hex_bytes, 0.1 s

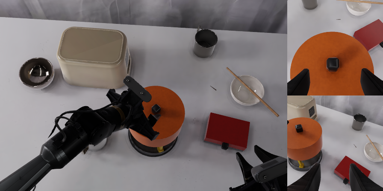R 230 646 167, -27 52 81, 93 -6 36, 36. L 9 724 310, 52 71 47, 68 -2 -73, 63. Camera 981, 0 90 44, 100 0 0

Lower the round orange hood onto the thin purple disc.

800800800800800800A077DB8057BB80480280B4DB
